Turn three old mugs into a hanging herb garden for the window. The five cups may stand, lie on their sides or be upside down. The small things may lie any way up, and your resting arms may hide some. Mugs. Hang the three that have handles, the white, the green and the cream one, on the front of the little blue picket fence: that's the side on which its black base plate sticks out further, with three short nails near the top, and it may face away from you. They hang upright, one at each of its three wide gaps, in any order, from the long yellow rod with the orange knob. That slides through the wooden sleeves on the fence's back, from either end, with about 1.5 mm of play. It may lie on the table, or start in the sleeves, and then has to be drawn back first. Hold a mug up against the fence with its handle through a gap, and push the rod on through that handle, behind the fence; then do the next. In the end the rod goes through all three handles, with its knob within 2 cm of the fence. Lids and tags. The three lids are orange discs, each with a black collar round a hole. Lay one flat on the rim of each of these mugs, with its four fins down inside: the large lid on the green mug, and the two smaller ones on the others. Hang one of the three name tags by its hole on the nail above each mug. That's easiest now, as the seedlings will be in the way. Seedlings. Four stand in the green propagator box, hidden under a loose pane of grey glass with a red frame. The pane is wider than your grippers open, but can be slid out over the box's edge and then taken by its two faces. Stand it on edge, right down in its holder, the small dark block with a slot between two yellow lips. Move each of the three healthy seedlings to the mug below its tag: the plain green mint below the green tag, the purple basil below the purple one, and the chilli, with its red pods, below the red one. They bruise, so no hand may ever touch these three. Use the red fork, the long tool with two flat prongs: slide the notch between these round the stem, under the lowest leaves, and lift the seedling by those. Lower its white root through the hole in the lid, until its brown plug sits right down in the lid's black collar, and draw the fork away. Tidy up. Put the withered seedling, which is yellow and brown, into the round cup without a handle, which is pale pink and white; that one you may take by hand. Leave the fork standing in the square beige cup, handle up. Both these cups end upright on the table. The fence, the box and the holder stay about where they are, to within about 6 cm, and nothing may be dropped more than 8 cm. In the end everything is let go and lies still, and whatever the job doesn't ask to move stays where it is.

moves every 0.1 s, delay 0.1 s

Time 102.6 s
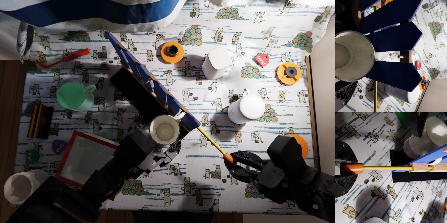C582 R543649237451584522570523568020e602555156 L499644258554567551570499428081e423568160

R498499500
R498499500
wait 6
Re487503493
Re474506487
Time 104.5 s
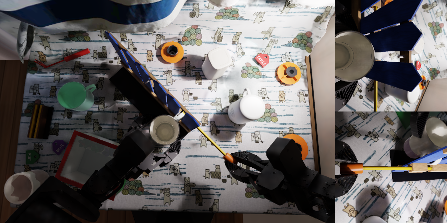C582 R543649236452585523570521568020e589556149 L499644258554567551570499428081e423568160

R505501493504500496500
R505500493503500496500
R504501492503500496500
R504500493503500496500
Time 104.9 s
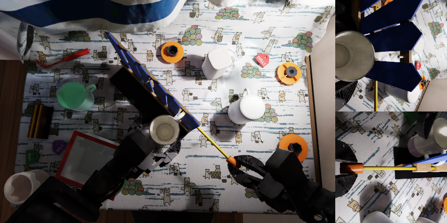C582 R546649234457586529571512569020e589551146 L499644258554567551570499428081e423568160

R504500493503500497500e506486495
R504500493503500497500e506486496
R505501492503499496500
R505501492503500496500
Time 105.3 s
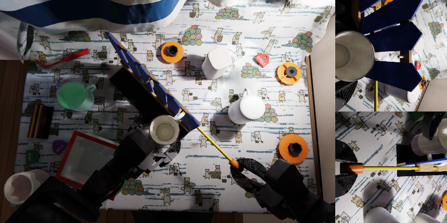C582 R547649233462586533572505570020e589546144 L499644258554567551570499428081e423568160

R504501492503500497500
R504501492503500497500
R505501493503500496500
R505501493503500496500
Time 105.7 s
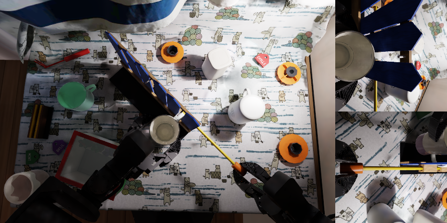C582 R550649230467586539571496570020e589540142 L499644258554567551570499428081e423568160

R504501493503500497500
R505501492502500497500e505490499
R505501492502500497500e505490499
R504501493503500496500
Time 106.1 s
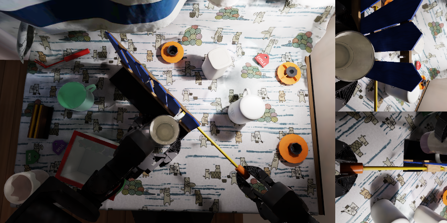C582 R552649228471586543571489569020e590536140 L499644258554567551570499428081e423568160

R504501493503500496500
R504500492503500497500
R505501492503500497500
R505501493503500496500
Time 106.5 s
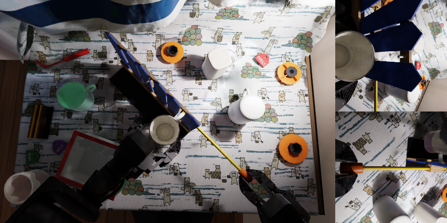C582 R554649226476585547570482569020e590533140 L499644258554567551570499428081e423568160

R505501494503500496500
R504501493502500497500
R504501492502500498500
R504501493502500498500
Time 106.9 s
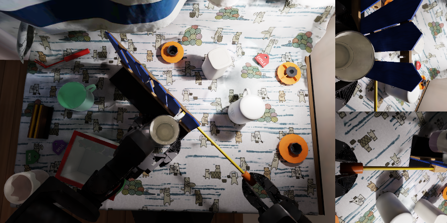C582 R556649224480584551569476568020e589531139 L499644258554567551570499428081e423568160

R506501493502500498500
R506500494502500498500
R506501493501500497500
R505501494502500497500
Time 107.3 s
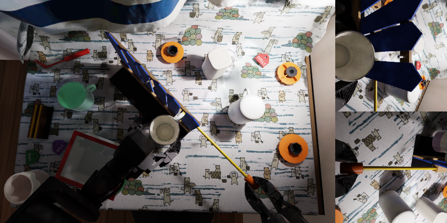C582 R558649222483583553568471567020e590528139 L499644258554567551570499428081e423568160

R504501493502500498500e505495501
R504501492501500498500e505495501
R504500493501500498500
R504500493501500499500
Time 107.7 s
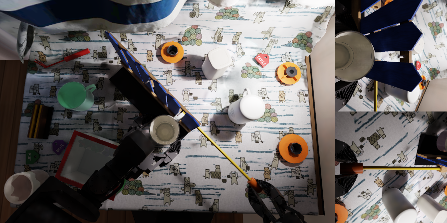C582 R560649220486582556568467566020e590526139 L499644258554567551570499428081e423568160

R504501493501500499500
R506501494502499498500
R506500494
R506501493501500498500
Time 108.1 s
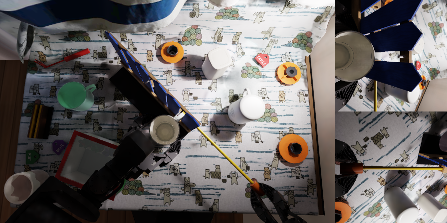C582 R562649218487581558567464565020e591525139 L499644258554567551570499428081e423568160

R505501494
R504501494501500499500
R505500494501500498500
R506500493501500498500
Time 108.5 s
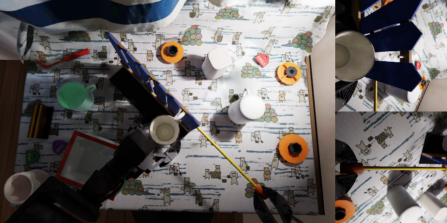C582 R564649216489580559566462564020e591524139 L499644258554567551570499428081e423568160

R505500494502500499500
R506501493501500498500
R506501494501500498500
R506500494
